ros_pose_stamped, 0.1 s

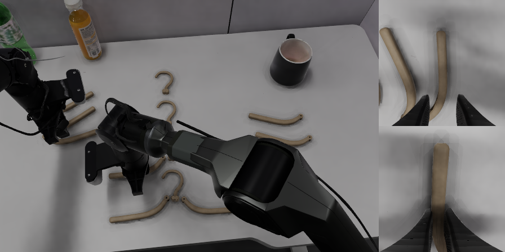R 285 77 18, 2 0 -100, 100 9 2, 11. L 382 239 69, 1 -8 -100, -97 -26 1, 25. Camera 6 -18 714, 49 -4 -87, -7 -100 0
right_pose: {position: {x: 0.2847, y: 0.0768, z: 0.0184}, orientation: {x: 0.674, y: 0.739, z: 0.007, w: 0.005}}
right_gripper: {position: 0.0110}
left_pose: {position: {x: 0.3819, y: 0.2385, z: 0.0688}, orientation: {x: 0.792, y: -0.609, z: 0.030, w: 0.028}}
left_gripper: {position: 0.0252}

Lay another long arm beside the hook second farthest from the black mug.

right_gripper: {position: 0.0256}
left_pose: {position: {x: 0.3826, y: 0.2377, z: 0.0483}, orientation: {x: 0.792, y: -0.610, z: 0.031, w: 0.027}}
left_gripper: {position: 0.0264}
